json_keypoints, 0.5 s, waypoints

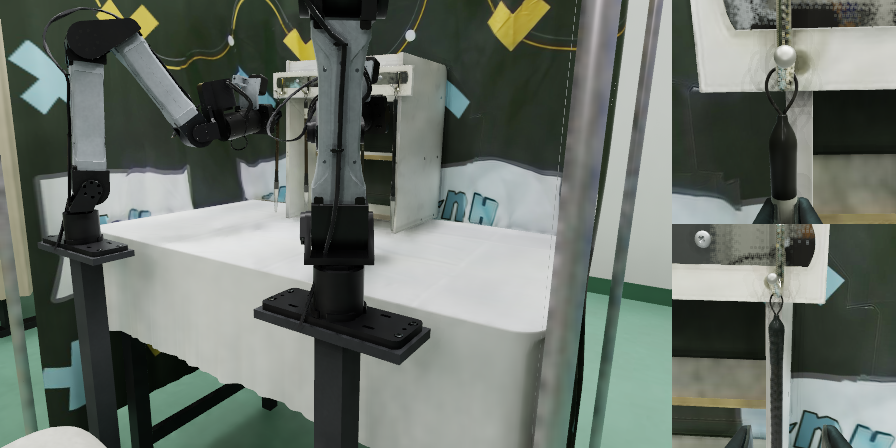R 375 -139 274, 98 8 17, 8 -100 2, 24. L 443 193 270, 98 5 19, 6 -100 -1, 7. Camera -443 -601 237, 81 55 -20, 57 -82 1
{"right": {"points": [257.2, -148.9, 253.7, 373.3, -117.0, 273.4, 376.8, -161.3, 274.4]}, "left": {"points": [325.3, 186.7, 247.7, 443.8, 179.6, 269.8, 442.3, 206.6, 270.2]}}

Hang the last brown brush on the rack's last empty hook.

{"right": {"points": [257.3, -148.1, 252.5, 373.3, -116.5, 273.4, 376.7, -160.7, 274.4]}, "left": {"points": [325.5, 188.2, 249.3, 443.4, 183.3, 273.6, 442.4, 203.3, 273.9]}}
